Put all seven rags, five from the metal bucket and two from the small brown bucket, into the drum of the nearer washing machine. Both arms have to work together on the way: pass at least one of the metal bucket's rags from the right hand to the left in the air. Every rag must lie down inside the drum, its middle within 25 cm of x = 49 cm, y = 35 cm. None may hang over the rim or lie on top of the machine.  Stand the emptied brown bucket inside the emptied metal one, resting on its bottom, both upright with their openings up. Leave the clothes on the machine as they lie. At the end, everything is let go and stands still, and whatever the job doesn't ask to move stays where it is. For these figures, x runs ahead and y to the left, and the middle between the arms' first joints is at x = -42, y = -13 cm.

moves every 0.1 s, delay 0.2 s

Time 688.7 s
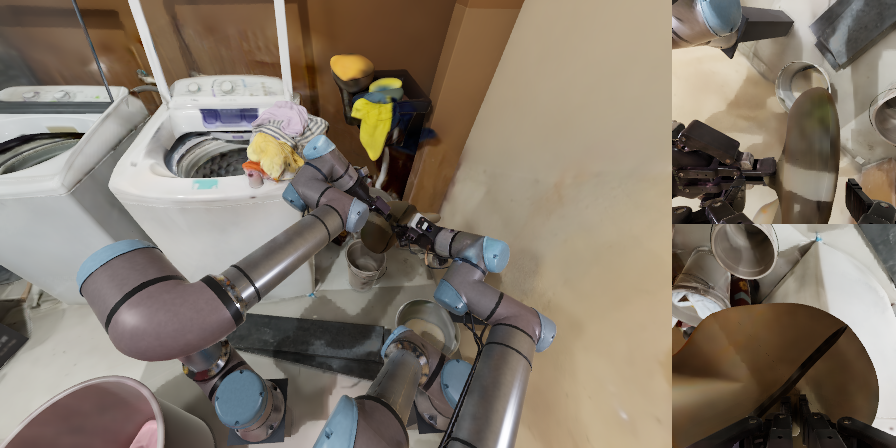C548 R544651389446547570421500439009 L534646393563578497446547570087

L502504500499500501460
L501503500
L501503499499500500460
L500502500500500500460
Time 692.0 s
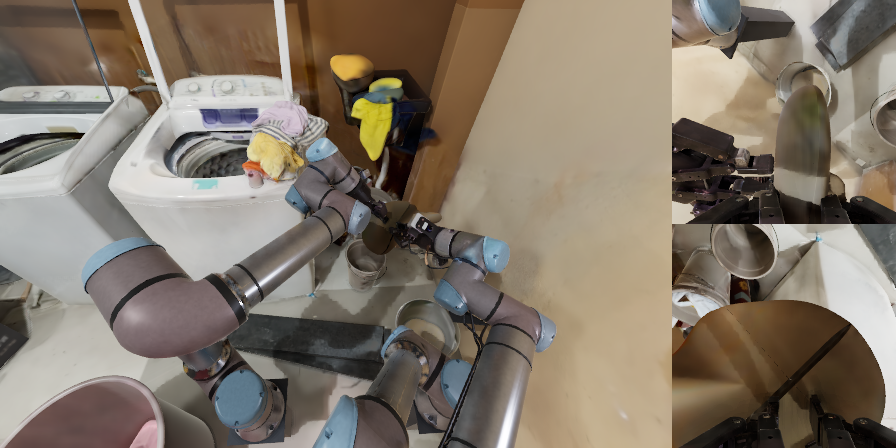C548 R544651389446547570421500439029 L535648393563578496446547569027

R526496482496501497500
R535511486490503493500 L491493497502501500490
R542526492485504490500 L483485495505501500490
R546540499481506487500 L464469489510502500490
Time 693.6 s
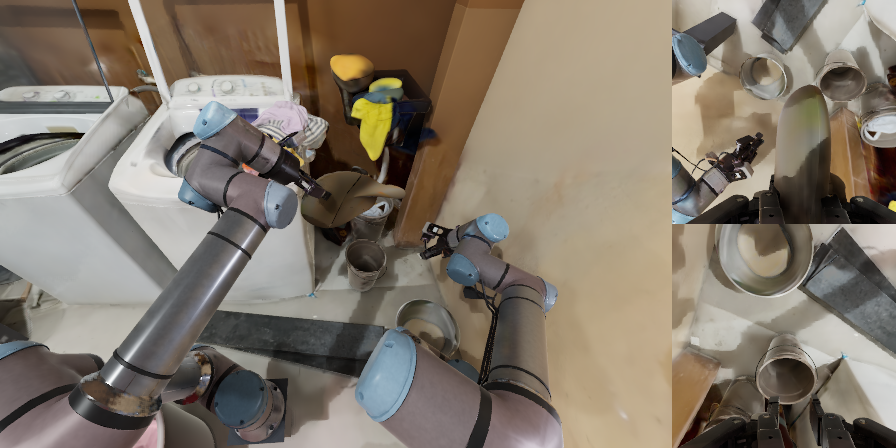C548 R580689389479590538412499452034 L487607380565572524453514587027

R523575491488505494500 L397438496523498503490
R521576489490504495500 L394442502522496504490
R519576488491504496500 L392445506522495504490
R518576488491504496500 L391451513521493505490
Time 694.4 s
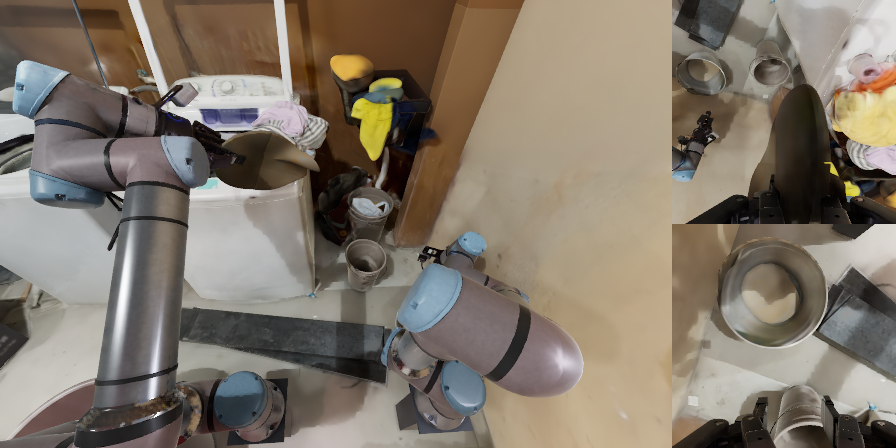C548 R592725385490597521409499459049 L437580382560561551449480584027

R517576486492504497500 L388470535518488507490
R517576486492504497500 L390475544518489508490
R517576486492504497500 L393479551517490509490
R517576486492504496500 L400488563515493512490
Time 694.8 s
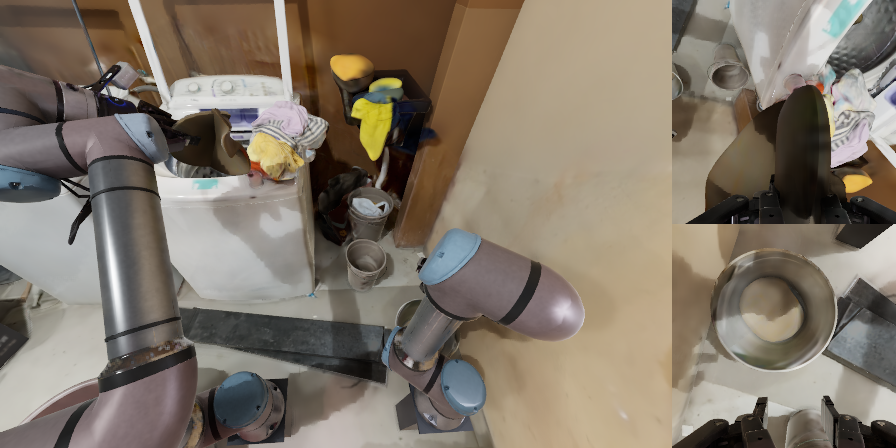C548 R596743382493599515407499462049 L411572390552555565443466574027

R517576486491504496500 L407495573514494513490
R517576486491504496500 L420505584512497516490
R518576486491504497500 L431513593510499517490
R518575487492503497500 L446522600507502518490
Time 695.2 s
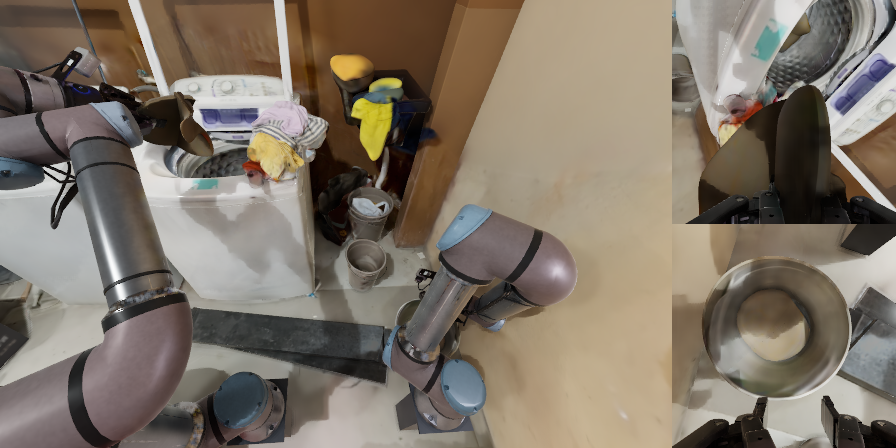C548 R600761379496600508406499465050 L387568405542550575441452565027

R518575487492503497500 L458529605505504519490
R516569488493503497500 L468534609503505520490
R514563489493503497500 L475538611502506520490
R512551491495503497500 L479543610501507521490
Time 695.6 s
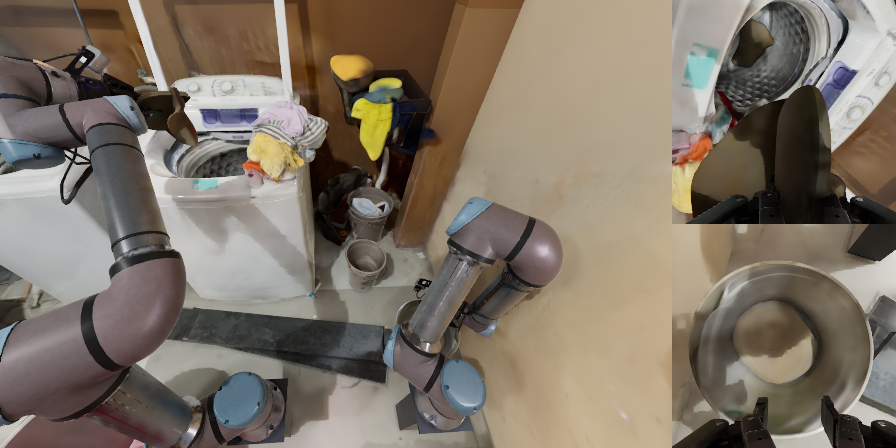C548 R605781376499600500405499468050 L372574432535551579451438562027

R509541493496502498500 L482548608500508521490
R506527495497502498500 L486558599498510521490
R504517496 L488567591497512521490
R502509498 L492576575495514520490
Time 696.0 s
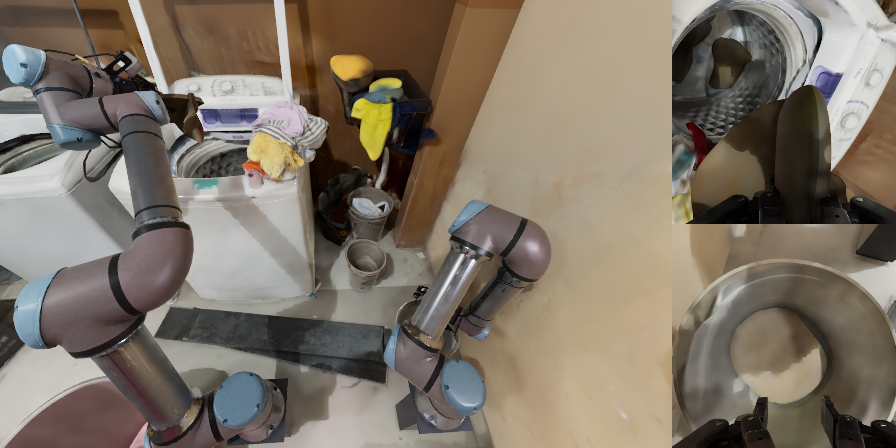C548 R607792374501600497405500470050 L367583455531555577464431563027

R501505498 L494583562494516520490
R500502499 L497589547492517519490
L499593535491518518490
L501596526490519517490
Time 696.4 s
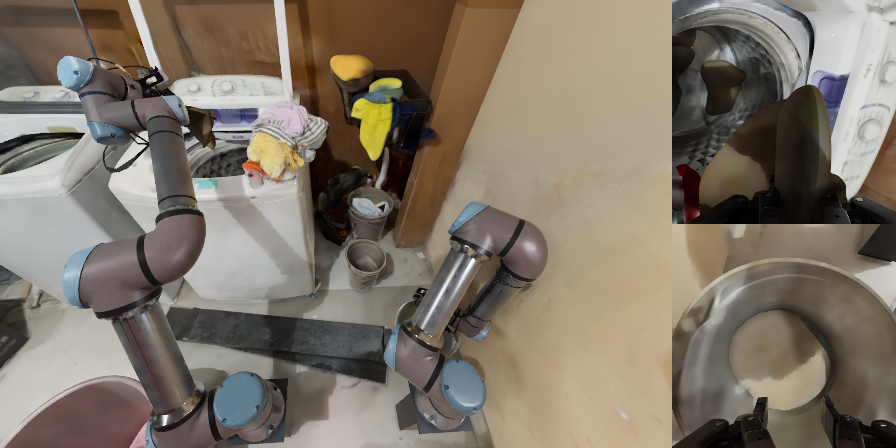C548 R608795374502600495404500471050 L365603476530564571486429569027

L502598520489519516490
L502600517489520516490
L502601516489520515490
L502600515489520515490
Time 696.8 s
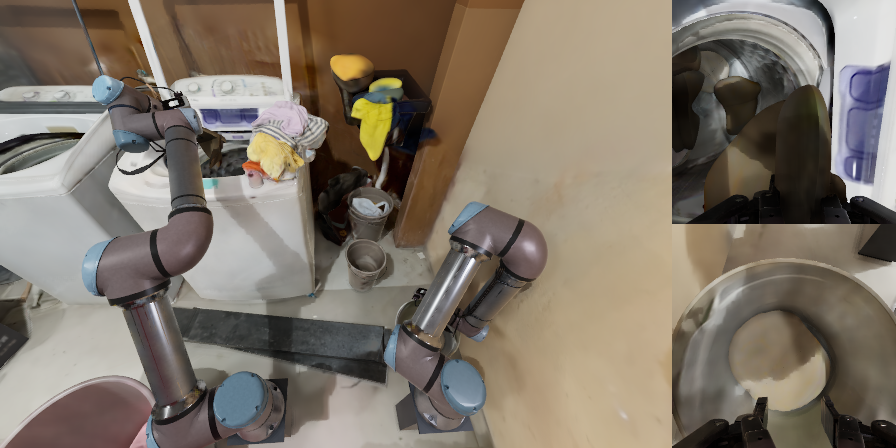C548 R608795374502600495404501471050 L366625482530574561507435575027

L502600514489519515490
L502587512490517513490
L502575510491514512490
L501552507494510508490
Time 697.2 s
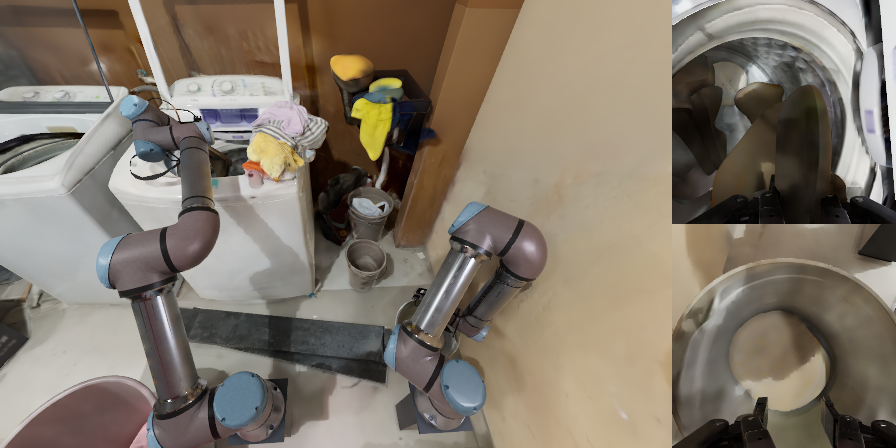C548 R608795374502600495404501471050 L366646485529581550525442578027

L501533504496506505490
L500519502498503503490
L500510501
L500505501
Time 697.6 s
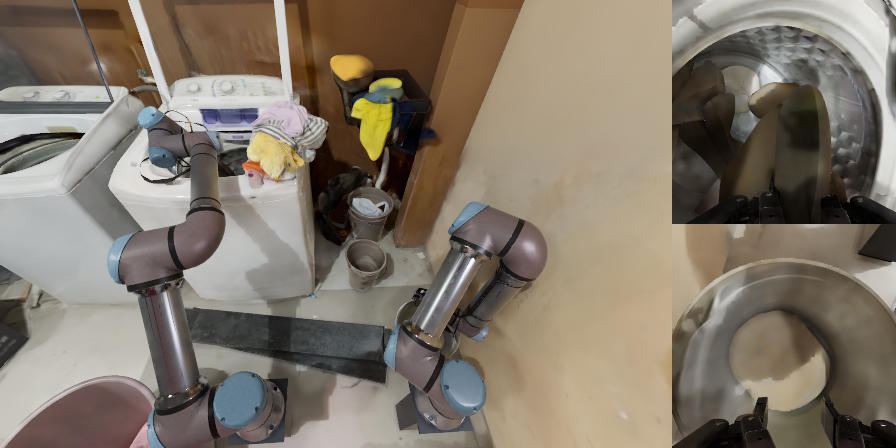C548 R608795374502600495404501471050 L367660487527586543537449578027

L500503501
hold
hold
hold
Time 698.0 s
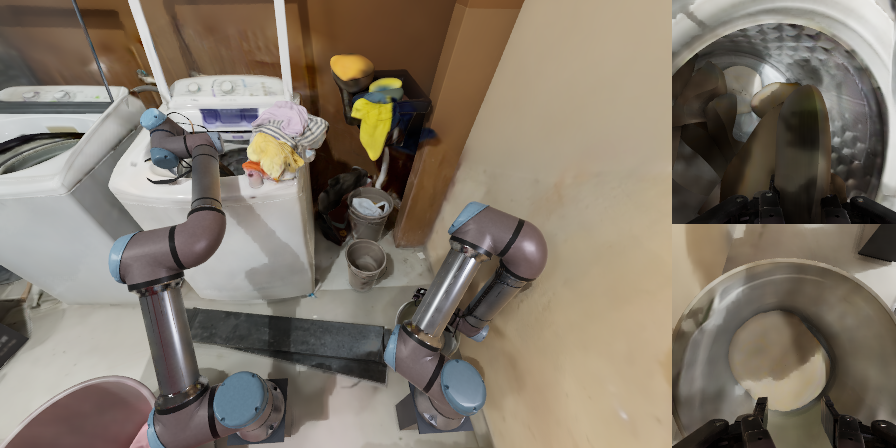C548 R608795374502600495404501471050 L367662487527586542538450578027

hold
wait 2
R501510500500499500500 L500499500500500500535
R502519501 L500499500500500500535
R503538502500498500500 L500499500500500500535
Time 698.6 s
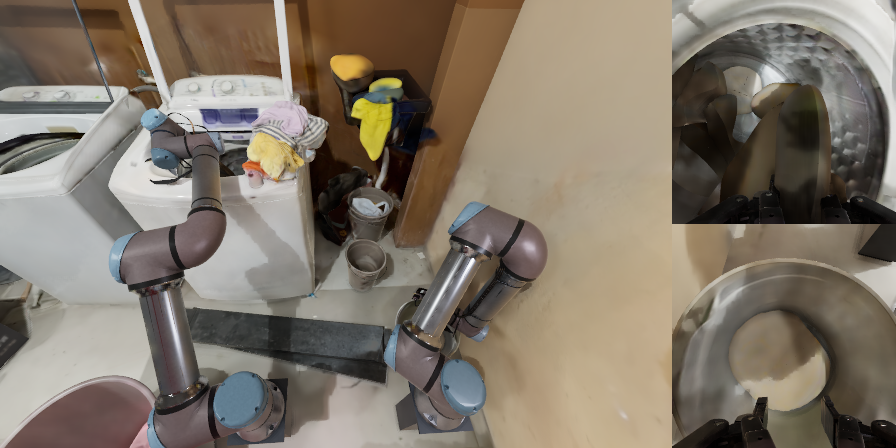C548 R608795374502600495404501471050 L367662487527587542538450578027

R504554502500497500500 L500499500500500500535
R504568502 L500490496501499499530
R503578501 L500482493502499498514
R501584500 L500460486505497496500
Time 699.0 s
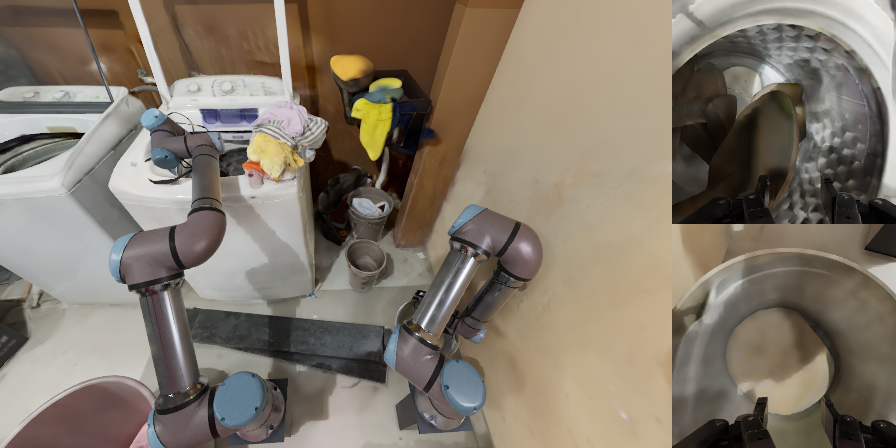C548 R608802374502600495405500469050 L367662487527586542538450578055

R500587499 L500439479508496494500
R500579499 L500420473510494492500
R500570499 L500408468512493491500
R500556499 L500400465513492490500
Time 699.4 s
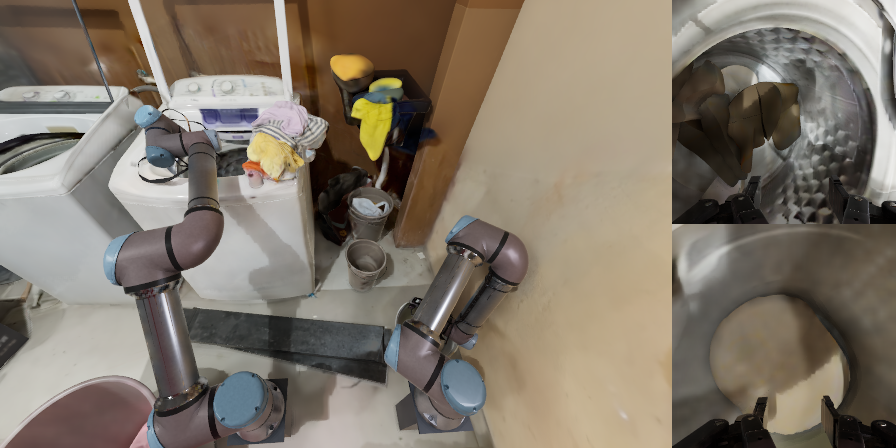C548 R609824374502600495405500468050 L367652484529584546534446577062

R500544499 L500396464513492490500
R500535499 L500397464513492490500
R500529499 L501399465513492490500
R500521499 L501414470511494491500
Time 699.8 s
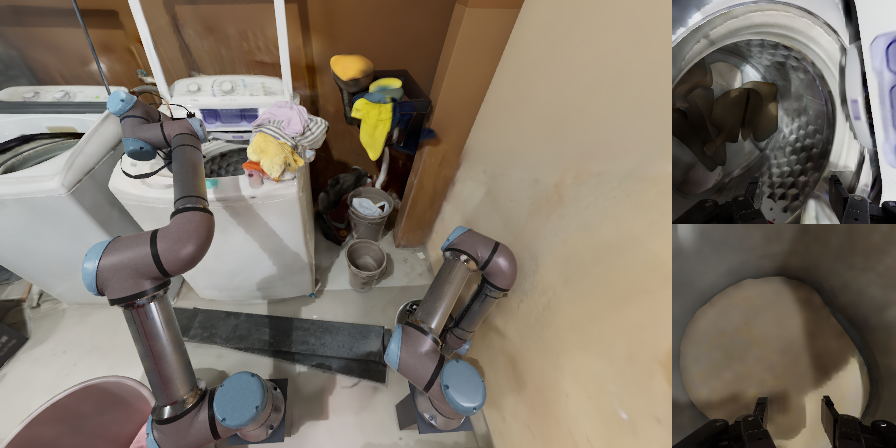C548 R609837374502600495405500468050 L367629476532576557524436573062

R500514499 L501428475509495493500
R500508499 L501450482507497495500
R500504499 L500468488504498497500
R500502500 L500481493503499499500
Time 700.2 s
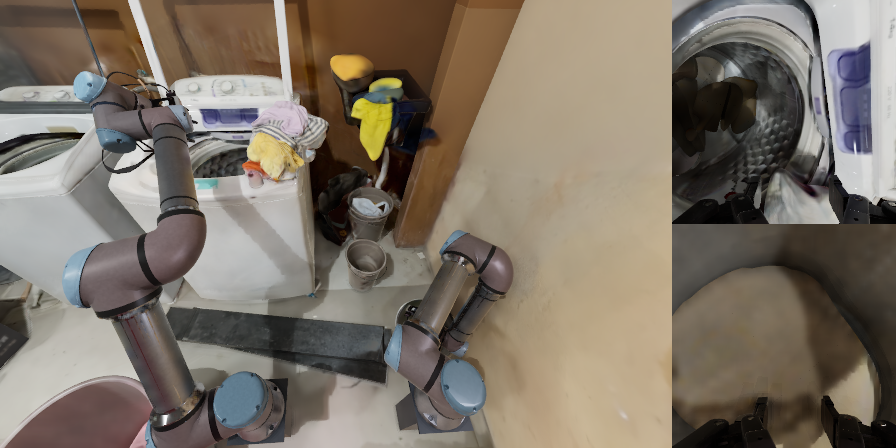C548 R609841374502600495405500468050 L367610470534569564516429568062

L500489496
L500493497
L500495498
L500497498
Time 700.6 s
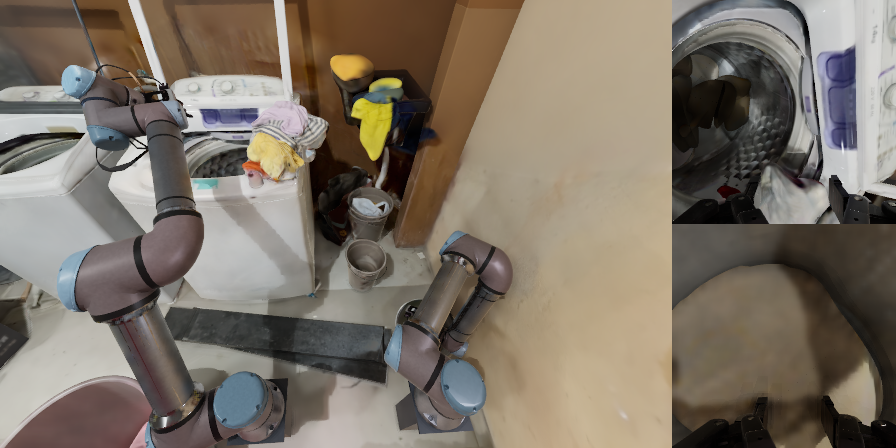C548 R609842374502600495405500468050 L366606468534567566514427567062

hold
hold
hold
hold
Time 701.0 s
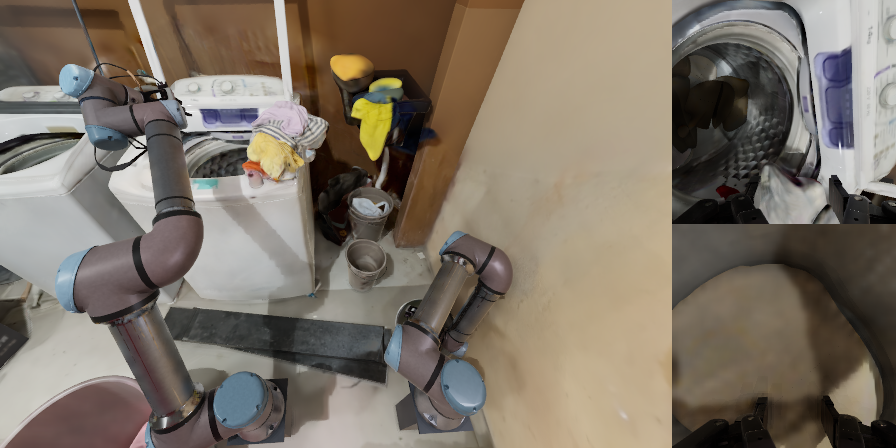C548 R609842374502600495405500468050 L366605468534567566514427566062

hold
R500501500
R500502500
R499503500
R499504500
R499505500
R499505500
R499504500
R499504500
R500504500
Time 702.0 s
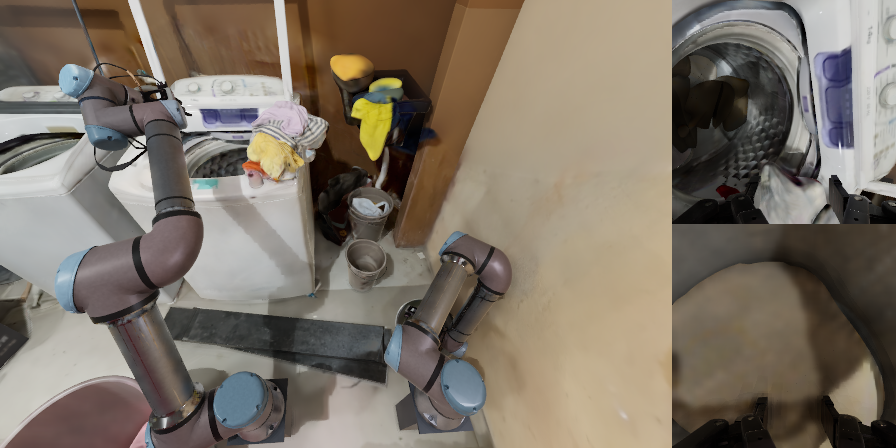C548 R609843374502600495405500468050 L366605468534567566514427566062

R500505500
R500505500
R500505500
R500505500
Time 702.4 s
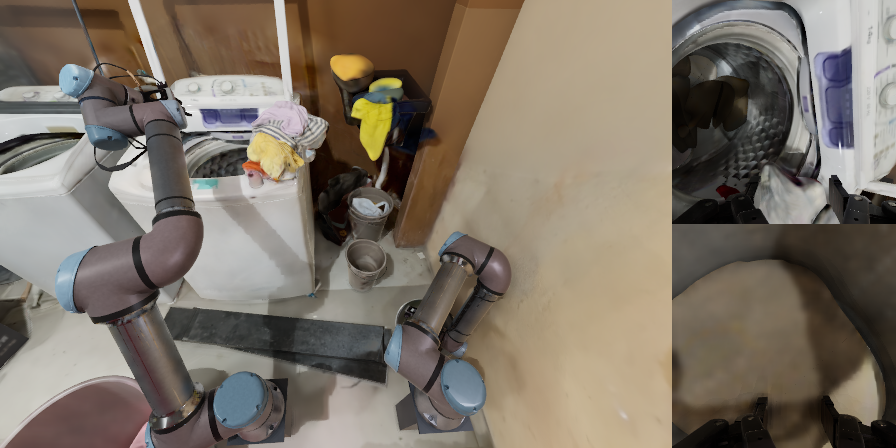C548 R609843374502600495405500468050 L366605468534567566514427566062

R500505500
R500505500
R500505500
R500505500
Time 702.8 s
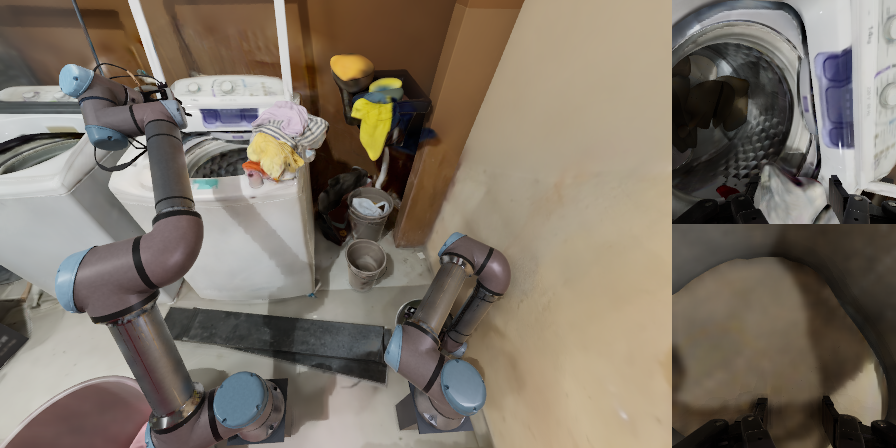C548 R609844374502600495405500468050 L366605468534567566514427566062

R500500500
R500500500
R500499500
R500498500
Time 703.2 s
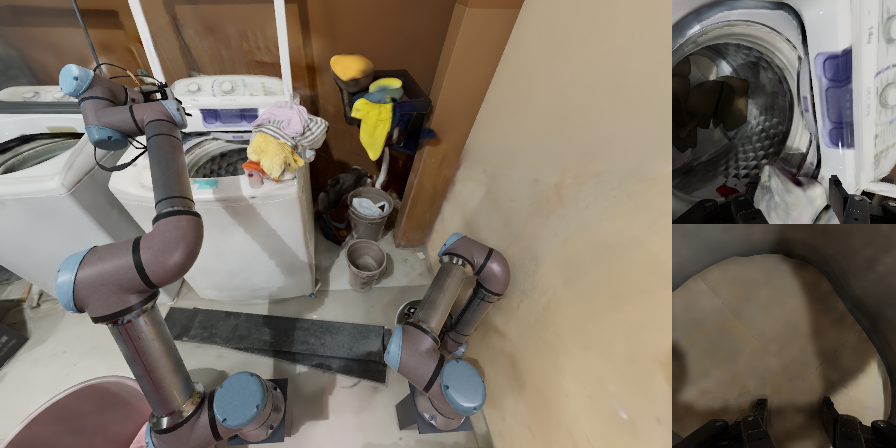C548 R609845374502600495405501468050 L366605468534567566514427566062

R500497499
R500497500
R500498500500500500468
R500498500500500500468
R500499500500500500468
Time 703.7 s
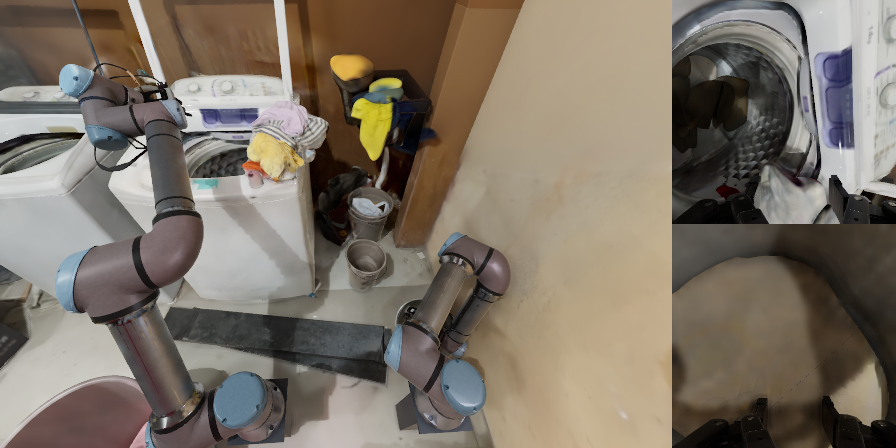C548 R609844374502600495405500468050 L366605468534567566514427566062

hold
R500500500500500500478
R500500500500500500494
hold
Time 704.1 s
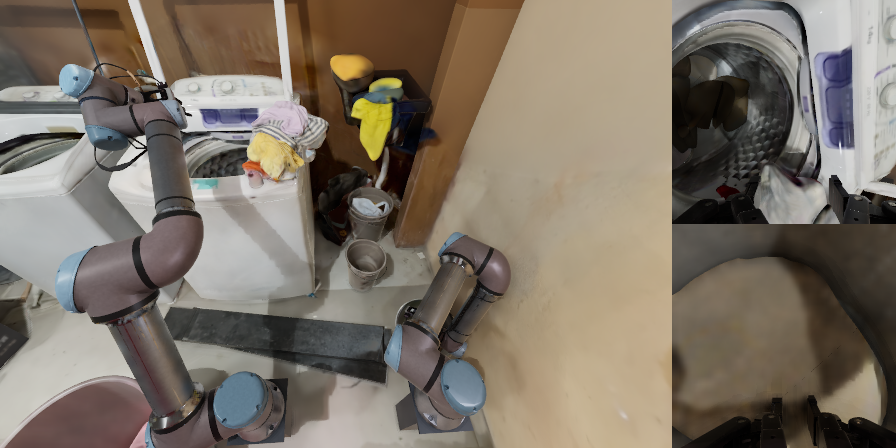C548 R609844374502600495405500468018 L366605468534567566514427566062

hold
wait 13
R500500500500500500482
R500500500500500500482
R500500500500500500482
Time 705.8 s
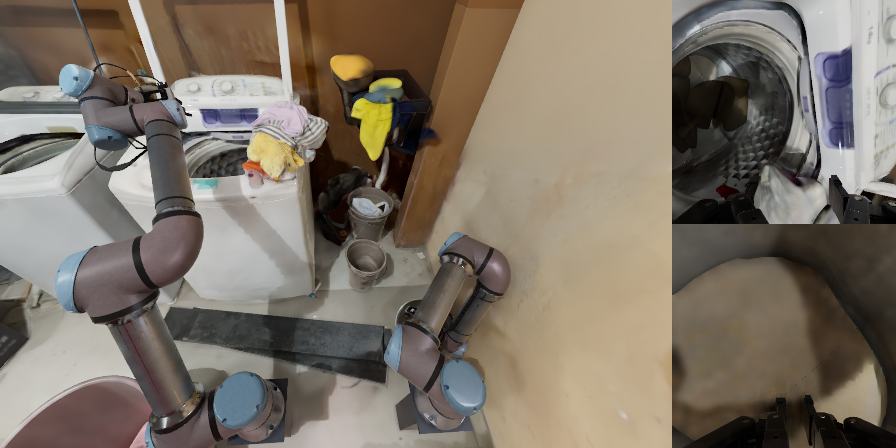C548 R609844374502600495405500468018 L366605468534567566514427566062

hold
R500500500500500500490
R500500500500500500490
R500500500500500500490
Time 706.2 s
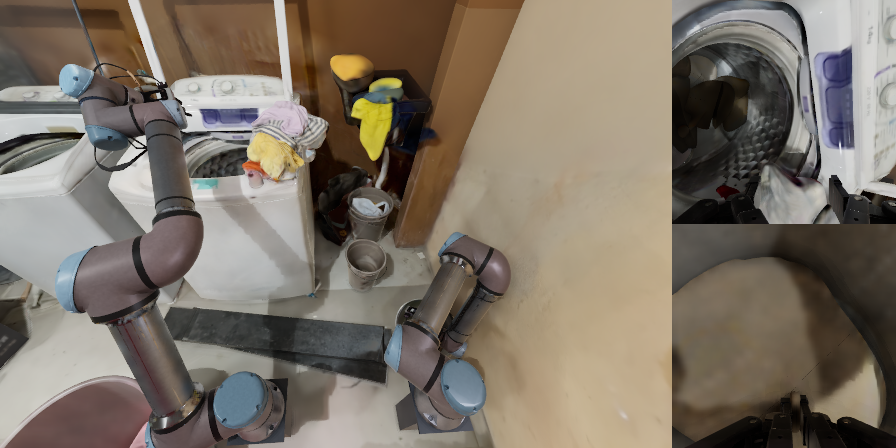C548 R609844374502600495405500468009 L366605468534567566514427566062

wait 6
R500491500 L506499494499500499525
R500482500 L512497488498499497525
R500460500 L525494474495499495525
R500442500 L537491461493498493525
R500420500 L549488447491498491512
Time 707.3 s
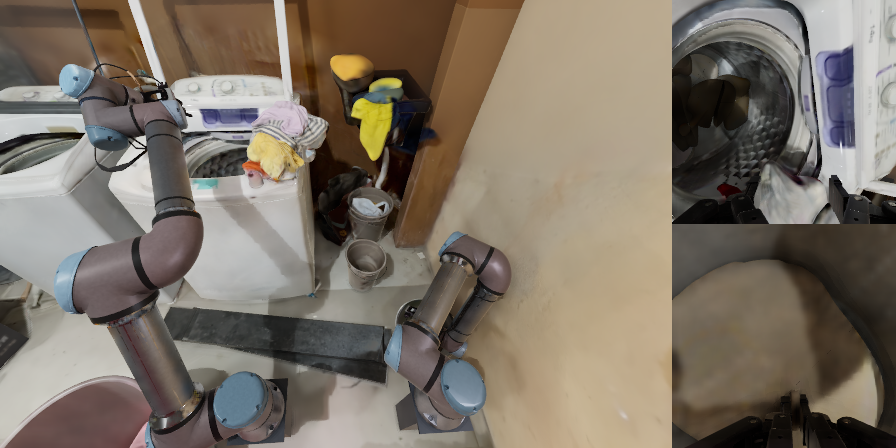C548 R609841374502600495405500468009 L368605466534567566513427567075

R500404500 L557486437490497489500
R499393499 L563485431489497488500
R499387499 L566484427489497488500
R499384498 L567484426488497487500
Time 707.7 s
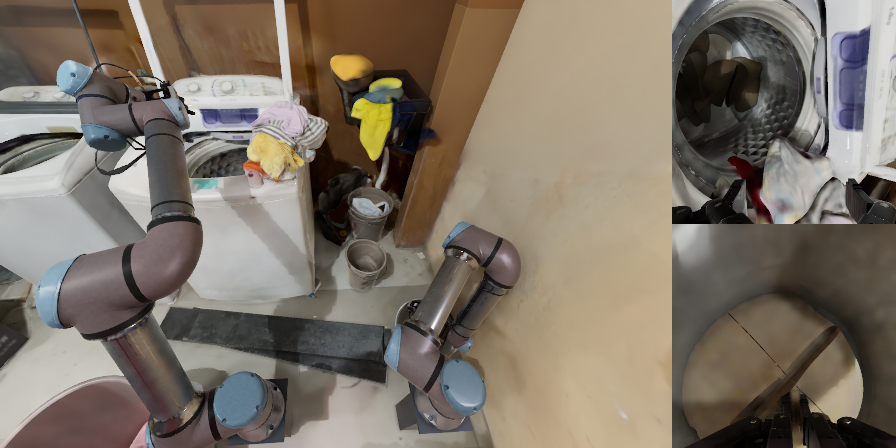C548 R609825375502600495405500468009 L378603455538569562508431572087

R498382498 L568484425488496487500
R495382498501499500490 L569485425488496487500
R493382499502499501490 L569485425488496487500
R484384501504496502490 L571487427487496487500
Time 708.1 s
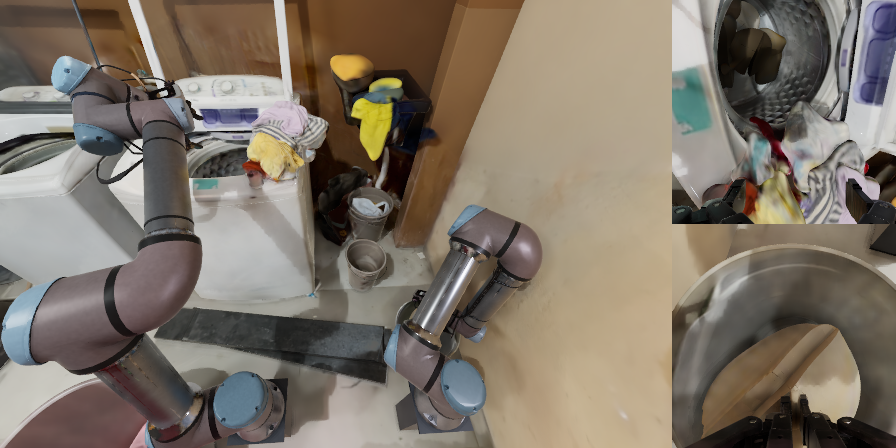C548 R609797375502600495405501468009 L393599438543571556499438579087

R476385504507494504490 L573489429486496487500
R465388507510491506490 L577494433484495488500
R457391509513489507490 L581498437483494488500
R450394511515487509490 L585503444481492489500
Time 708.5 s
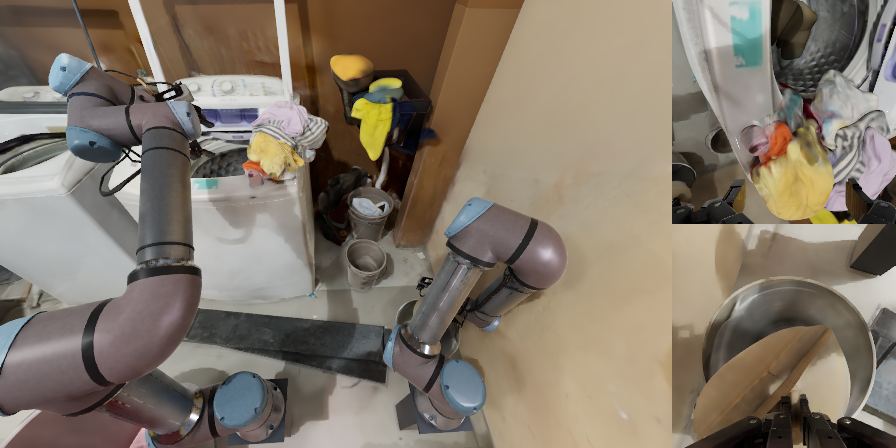C548 R605766376500600499406500465009 L412595418549572549489449585087

R446395513516486509490 L587508449480491489500
R443396513517486510490 L590514457479490490500
R442396513517485510490 L591519463478490490500
R442395514519486511490 L593525471476489491500
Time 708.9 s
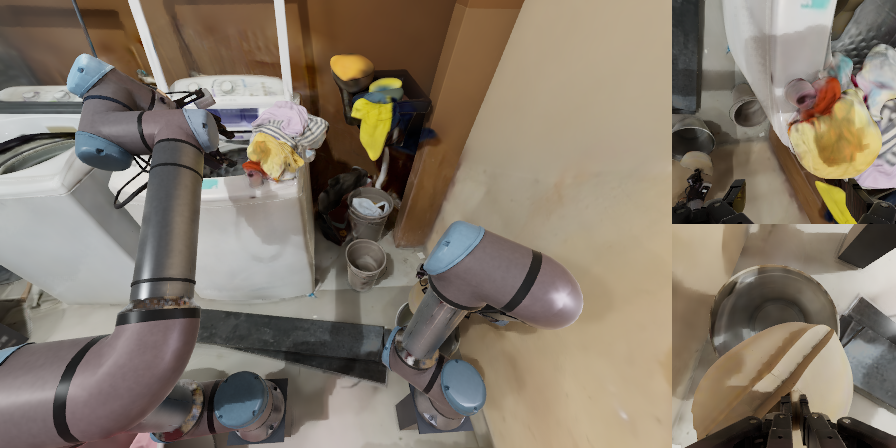C548 R595743379494599510410499456009 L430595406553574542480462591087

R442395514520487512490 L593528478476489492500
R443398513521489513490 L594532484475488493500
R444400512522491514490 L594534489475488494500
R446404510522493515490 L594536492474488494500
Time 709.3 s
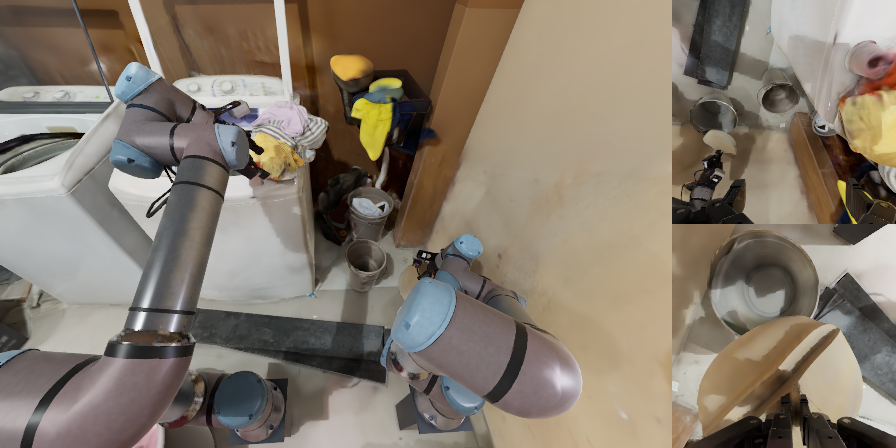C548 R582718383483596523416499446009 L452601398555577532470482594087

R448407509522494515490 L594537494474488494500
R450409509523496516490 L594539495474488495500
R450410508524497517490 L595540496474487495500
R451410508525498519490 L595540496474487495500
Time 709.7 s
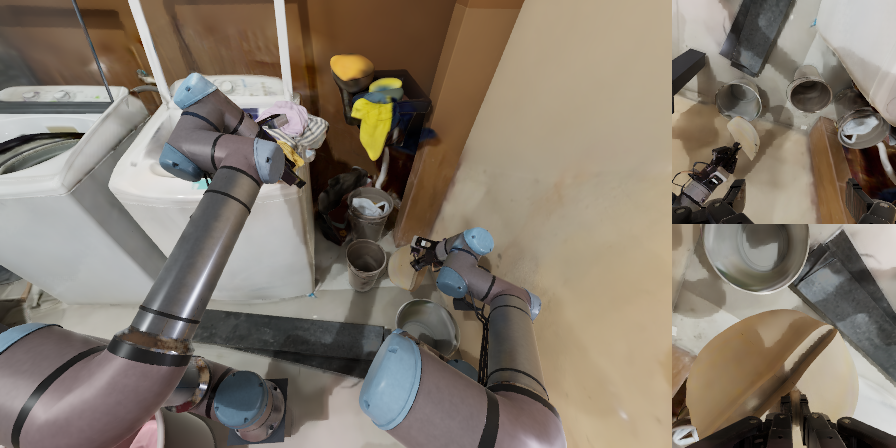C548 R569695386470587539420499440009 L474609395557580521460504592087

R451410507526499520490 L595540496474487495500
R453413507525499520490 L591538496475488495500
R454415506525500519490 L587536496475489495500
R461428505521500516490 L573530496479491495500
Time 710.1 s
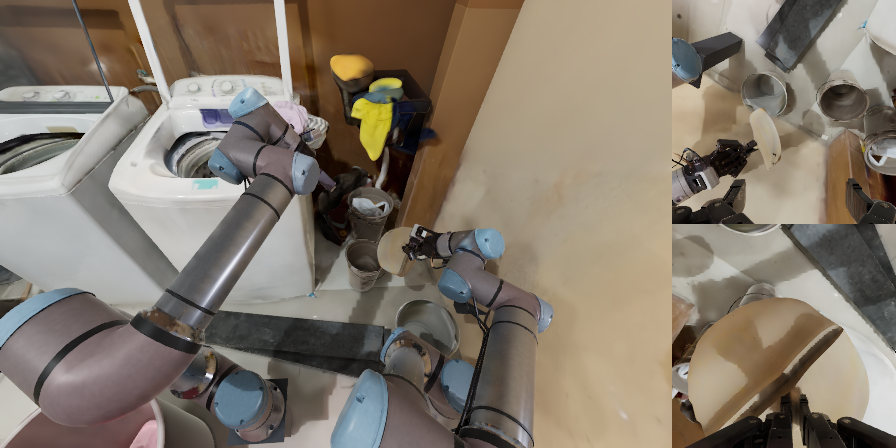C548 R557674388457572555421500439009 L497618394558581510451525584087

R468440504517500513490 L560525497483493496500
R478459502512500509490 L540517498489495497500
R487475501507500506490 L525511499493497499500
R493487500504500503490 L514506499496498499500
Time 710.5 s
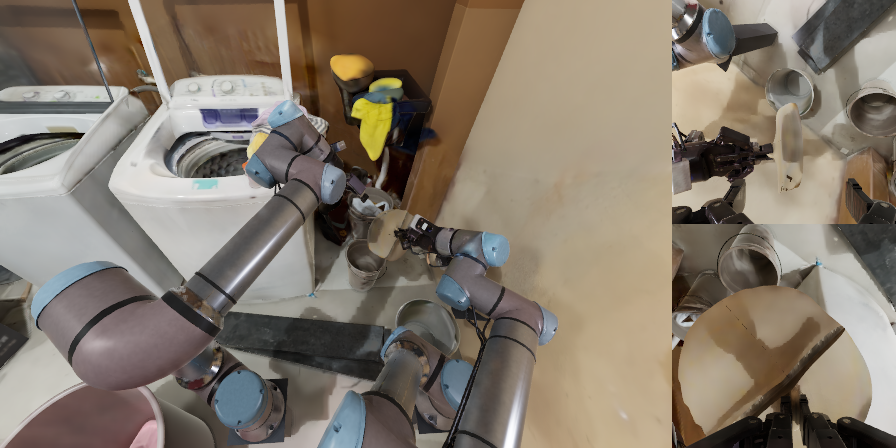C548 R547656389449555566421500439009 L515625393561579500446541574087

R497494500 L507503500
R499497500 L504502500
L502502500
L502501500
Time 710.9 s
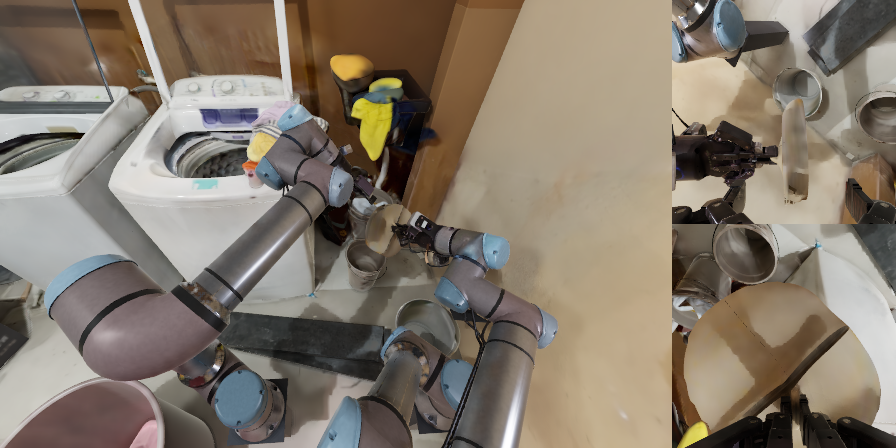C548 R545652390447550569421500439009 L519627393561579498445544571087

hold
hold
hold
hold
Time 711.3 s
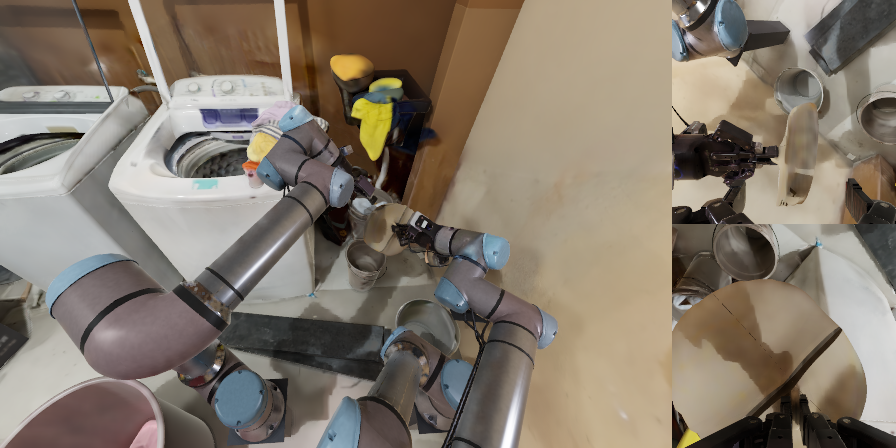C548 R545651390447549569421500439009 L520628393562579498445545570087

hold
hold
hold
hold
